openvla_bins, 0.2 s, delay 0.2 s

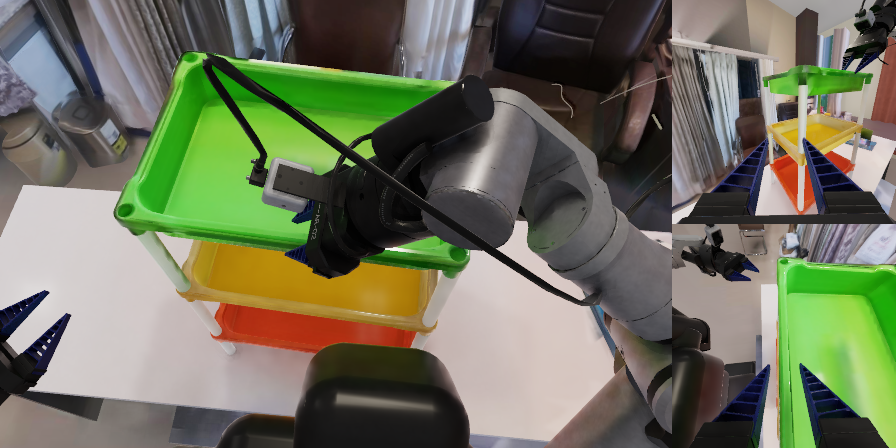R -51 15 606, -64 21 74, 15 -91 39, 43. L -399 117 701, 64 -74 21, 76 56 -32, 51. Camera 1204, -1 -49 -87

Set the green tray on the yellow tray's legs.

153 122 117 128 128 128 108 128 128 128 128 128 128 128
